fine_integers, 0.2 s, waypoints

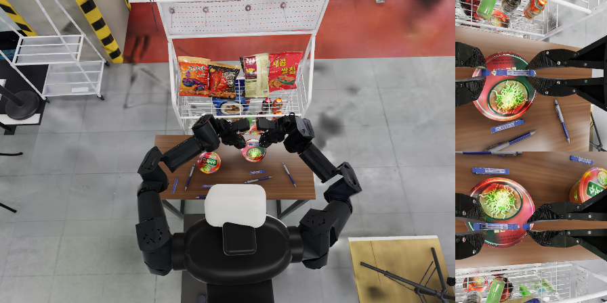R 489 -165 107, 1 41 -91, 100 -3 0, 10. L 491 -78 103, -2 -52 -85, -100 4 0, 10. Camera -11 23 1354, 35 -1 -94, -6 -100 -1
48934,-16472,10674,-20218,-19616,-4326,1014,49135,-7764,10287,18745,-19426,5298,970

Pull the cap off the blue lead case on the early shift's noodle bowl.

48828,-16564,9944,-20228,-19613,-4293,0,49140,-7793,9553,18753,-19425,5271,0
